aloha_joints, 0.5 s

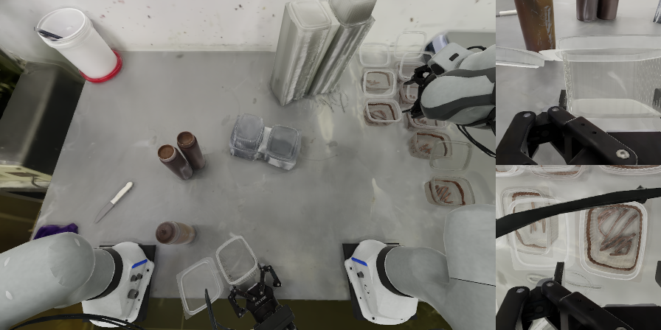R joints -100 8 82 -150 -6 175 -101, 512 -525 156, 40 -2 -92, -91 3 -40, 87. L joints 25 -58 -138 -112 4 95 38, -2 23 39, 80 52 -29, 55 -84 -1, 82. Camera 70 2 717, 35 0 -94, -1 -100 0
[0.436, -1.008, -2.413, -1.956, 0.074, 1.662, 0.672, 0.94, -1.742, 0.132, 1.423, -2.625, -0.109, 3.047, -1.758, 1.00]

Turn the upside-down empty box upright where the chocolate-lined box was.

[0.448, -1.019, -2.428, -1.925, 0.028, 1.704, 0.667, 0.94, -1.742, 0.132, 1.423, -2.625, -0.109, 3.047, -1.758, 1.00]
